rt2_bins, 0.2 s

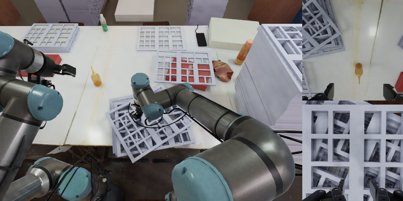R 354 30 126, 0 0 -100, -56 83 0, 48. L 377 348 442, 50 1 -87, -1 100 0, 87. Camera -81 -32 933, 56 2 -83, 2 -100 -1

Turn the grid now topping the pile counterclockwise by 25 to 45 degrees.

0 128 128 141 128 128 128 115 128 128 128 128 128 128 0
